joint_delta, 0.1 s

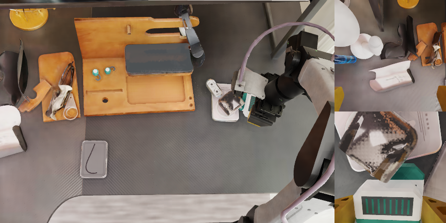R joints -15 105 68 -53 -11 -88, 317 -326 41, 5 20 -98, 95 -30 -2, 59. L joints 14 76 97 -84 7 11, 271 324 314, 47 0 -88, 3 -100 1, 94. Camera 2 -4 870, 33 -12 -94, -3 -99 11

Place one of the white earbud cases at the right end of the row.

R500494569424502501494
